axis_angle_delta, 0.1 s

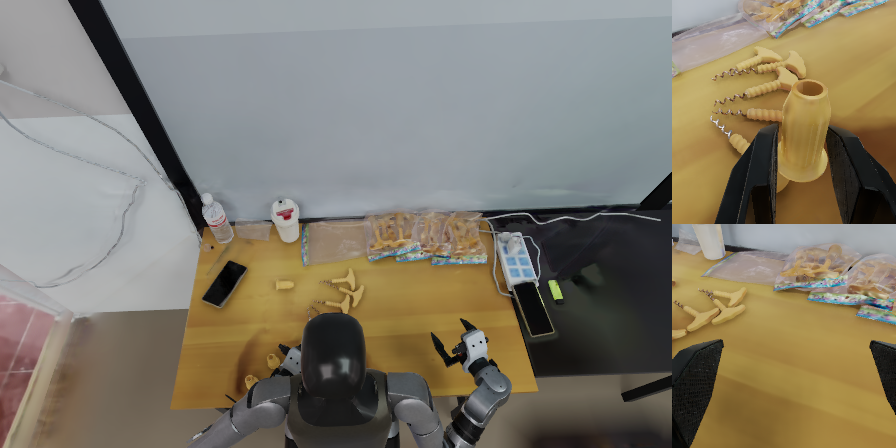R 170 -277 181, 89 38 -26, 39 -92 -2, 82. L 176 66 81, 79 -57 -24, -60 -80 -7, 25. Camera -163 -10 1152, 57 1 -82, -2 -100 -2

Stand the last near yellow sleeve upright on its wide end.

right position: 0.0 0.0 0.0
left position: -1.6 -0.3 -0.8; rotation: -0.62 0.16 0.77 3.1; gripper: 1.4
